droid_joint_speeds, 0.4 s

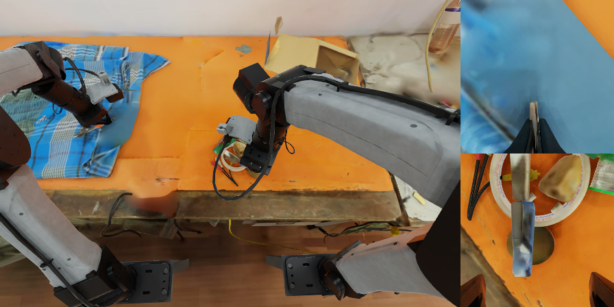R joints 29 98 67 -58 0 -36, 267 -85 81, 2 2 -100, 90 -44 1, 75. L joints 21 126 93 -52 12 70, 422 350 26, 16 -17 -97, -76 -65 -1, 6. Camera 57 3 567, 41 -3 -91, -4 -100 2

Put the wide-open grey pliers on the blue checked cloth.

[0.00, 0.00, 0.00, 0.01, 0.00, 0.00, 0.25, 0.00, -0.01, -0.01, 0.01, 0.00, 0.00, 1.00]
